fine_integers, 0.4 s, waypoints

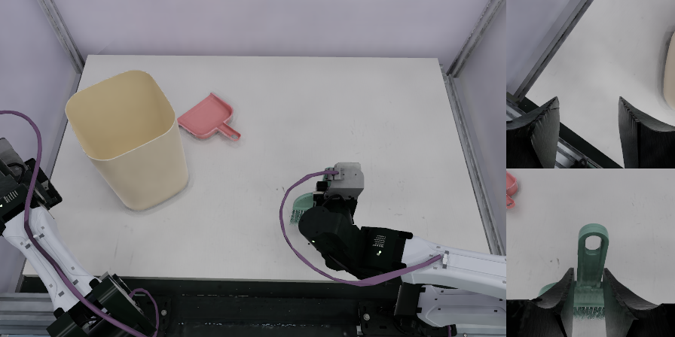R 220 -122 199, 97 1 -23, 1 -100 -2, 24. L 191 482 176, 55 42 -72, 61 -79 1, 55. Camera -173 12 956, 50 2 -87, 2 -100 -1
22040,-12204,19885,-24512,15,-19338,2404,19135,48224,17645,-25630,-8852,-10428,5528

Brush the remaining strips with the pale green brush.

21835,-12606,18801,-24975,-205,-19281,0,19141,48220,17652,-25630,-8848,-10436,5516
